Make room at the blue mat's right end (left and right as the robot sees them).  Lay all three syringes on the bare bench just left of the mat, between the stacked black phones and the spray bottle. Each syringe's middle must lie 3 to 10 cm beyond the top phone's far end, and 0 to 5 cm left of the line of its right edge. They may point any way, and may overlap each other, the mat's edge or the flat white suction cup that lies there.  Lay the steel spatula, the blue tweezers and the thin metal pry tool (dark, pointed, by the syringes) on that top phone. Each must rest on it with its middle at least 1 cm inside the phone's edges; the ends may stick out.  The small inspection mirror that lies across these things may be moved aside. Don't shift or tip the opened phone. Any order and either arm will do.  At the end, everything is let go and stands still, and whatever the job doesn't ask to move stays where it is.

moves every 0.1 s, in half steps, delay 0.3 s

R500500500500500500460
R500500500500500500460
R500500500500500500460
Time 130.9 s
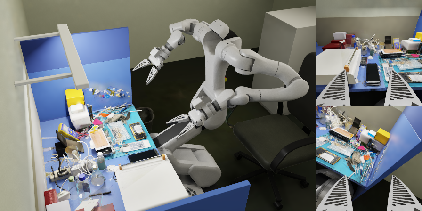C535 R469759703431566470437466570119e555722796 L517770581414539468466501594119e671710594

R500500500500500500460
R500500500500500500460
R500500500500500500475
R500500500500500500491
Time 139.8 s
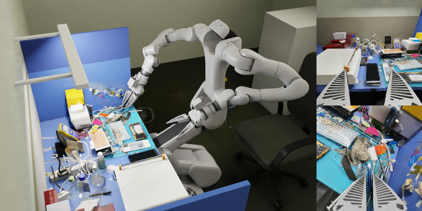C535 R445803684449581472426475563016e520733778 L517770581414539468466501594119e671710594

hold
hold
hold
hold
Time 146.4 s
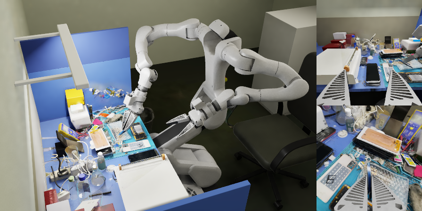C535 R453797615460584463423491563008e483710727 L517770581414539468466501594119e671710594

R598490370491492490493e533506401
R588492396493492491493e531506422
R571494426495494492493e527504444
R549496454496496494493e517504466
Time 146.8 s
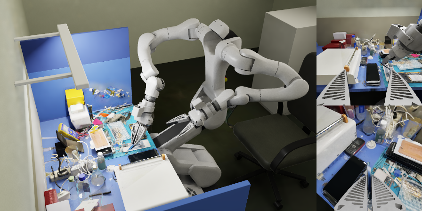C535 R469796585468584456419500559008e486712704 L517770581414539468466501594119e671710594

R527500480e508504486
R514502492
R507502498
R507502498
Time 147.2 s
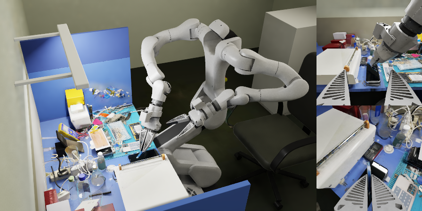C535 R480795572472583452417504556008e490712694 L517770581414539468466501594119e671710594

R507502498
R507502498
R507502498
R504500500
hold
R501512498
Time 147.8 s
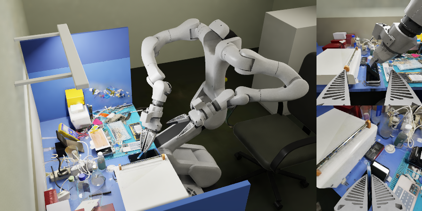C535 R481795572472583452417505556008e490712693 L517770581414539468466501594119e671710594

R501524498
R499530502
R500526504e498488495
R499518504e496478494
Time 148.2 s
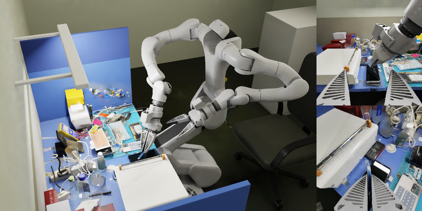C535 R481796571473583452417506556008e490713693 L517770581414539468466501594119e671710594

R493496497501500503514
R494494500501500503507
R493492502501500503505
R492490504
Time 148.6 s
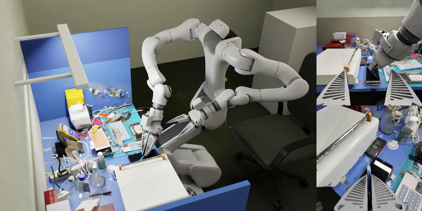C535 R482800571474584452418507556008e490712693 L517770581414539468466501594119e671710594

R492452505e485446501
R492416505e478420502
R481430499500500506500
R483470500
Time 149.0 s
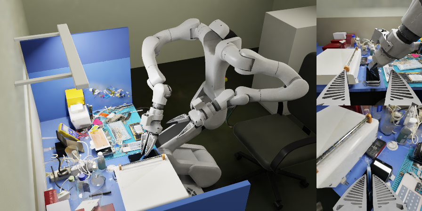C535 R482798571474584452418507556014e490710693 L517770581414539468466501594119e671710594

R491492501
R496496500
R496496500
R497498501
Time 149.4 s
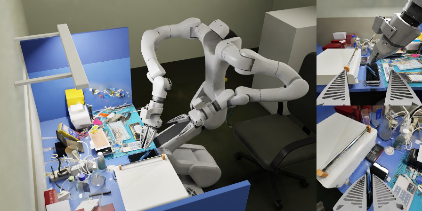C535 R481789572473584453418506556014e488702693 L517770581414539468466501594119e671710594

hold
hold
hold
R492504510e495496507
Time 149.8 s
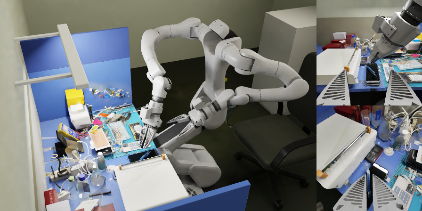C535 R481789572473584453418505557014e488701693 L517770581414539468466501594119e671710594

R469510531502502507500e487488523
R437520564504506512500e477474543
R411522599504512517500e470460562
R392522633506516519500e467446582
R387520663506520517500e470436598
R394514691505524515500e477428611
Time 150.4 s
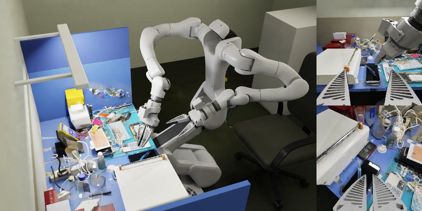C535 R474792581467583455419499558014e485697699 L517770581414539468466501594119e671710594

R410506710503528510500e488426622
R438496716500532504500e502428627
R469488708496536499500e514434627
R498484692493538495500e525442621
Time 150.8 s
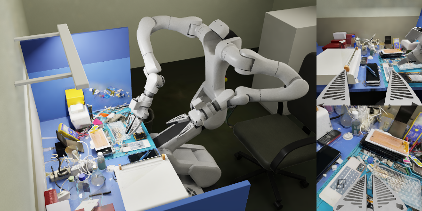C535 R455800617453582466428488569014e480686718 L517770581414539468466501594119e671710594

R523480665488538493500e533452611
R541476631486536491500e538464598
R546476594486532491500e536476580
R540480564488526491500e531484561
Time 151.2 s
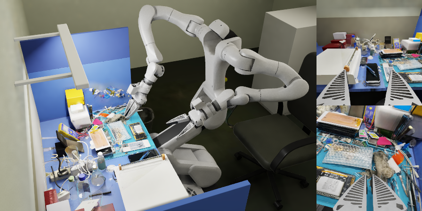C535 R452800660448583478447489584014e482674741 L517770581414539468466501594119e671710594

R525486535491516495500e520490537
R508492512496506499500e509496516
hold
hold
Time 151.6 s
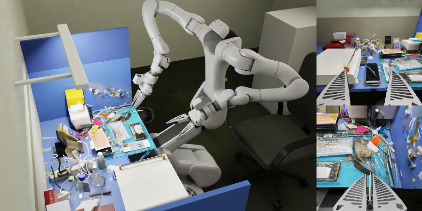C535 R460797678450585482465498594014e488669755 L517770581414539468466501594119e671710594

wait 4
R500508500
R500516500
R502522501
R502522501
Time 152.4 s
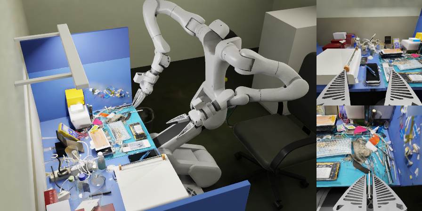C535 R461797679450585482466500594014e489669757 L517770581414539468466501594119e671710594

R503520499
R503518497e489500477
R503516497e489498477
R502516501
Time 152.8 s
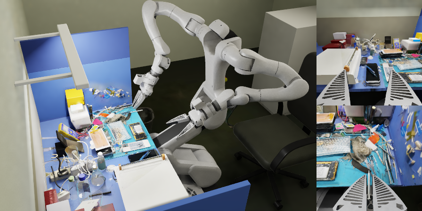C535 R461800679450585482466500594014e488671756 L517770581414539468466501594119e671710594

R503516503
R504514501
R504510500
R504510500
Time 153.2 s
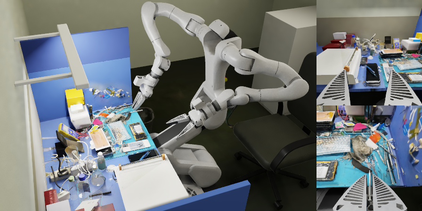C535 R460802679450584482466500594014e487671753 L517770581414539468466501594119e671710594

R503510499e494496483
R503510499e494496483
R502510501
R502510501
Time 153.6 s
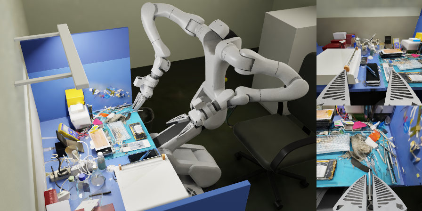C535 R461803679450585482466500594014e486672752 L517770581414539468466501594119e671710594

R504510501
R502508501
R503510499
R504510500
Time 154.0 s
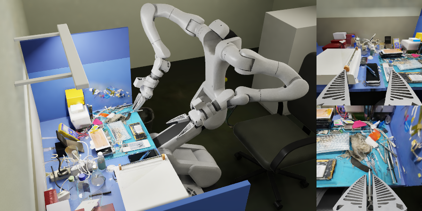C535 R461805679450585482466499594014e485672750 L517770581414539468466501594119e671710594

R504508500e495498485
R502508501e495496485
R501508503
R500506500
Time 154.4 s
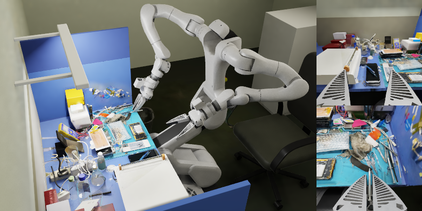C535 R461806679450585482466500594014e485673750 L517770581414539468466501594119e671710594

R502508501
R504510501
R504508501
R502504501
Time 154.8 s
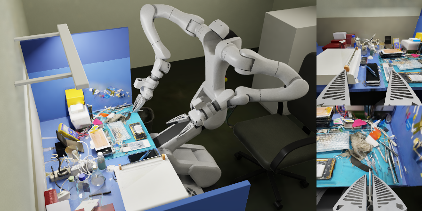C535 R461806679450585482466500594014e484672748 L517770581414539468466501594119e671710594

hold
R502504501
R502504501
R502504501
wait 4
R502504501
R502504501
R502504501
R500500500
hold
R503492503
R507482505
R503474503
R497480501
